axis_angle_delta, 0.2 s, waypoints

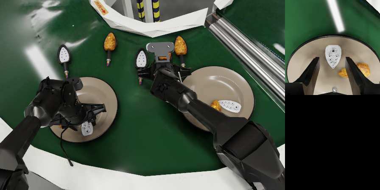R 516 20 36, 70 1 -72, -1 100 1, 14. L 306 263 52, 5 1 -100, -29 96 0, 47. Camera -12 -6 856, 46 10 -88, 4 -99 -10

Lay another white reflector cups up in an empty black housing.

right position: 1.5 0.9 2.5; rotation: -0.14 -0.84 0.52 7.5; gripper: 0.0
left position: 0.0 0.0 0.0; rotation: 0.42 0.89 0.17 0.1; gripper: 4.6
